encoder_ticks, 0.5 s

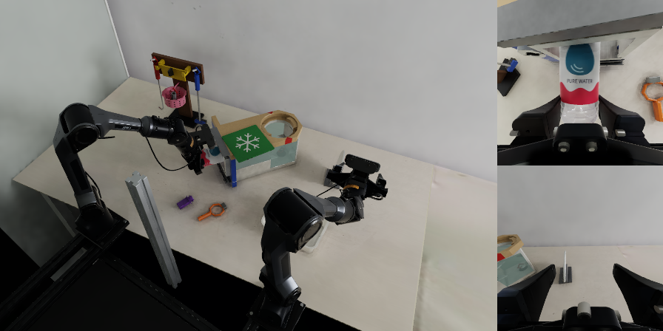R joints -28 85 -36 -51 -35 38, 396 -396 202, 94 -1 -34, -1 -100 0, 99. L joints -30 98 -58 19 39 -3, 319 121 99, 37 -1 -93, -67 -69 -27, 53. Camera -352 -370 993, 60 27 -75, 41 -91 0
1729,3018,1642,1465,1651,2476,99,1712,3160,1393,2266,2489,2013,53

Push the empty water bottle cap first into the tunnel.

1729,3018,1642,1465,1651,2476,99,1704,3214,1321,2256,2509,2010,12
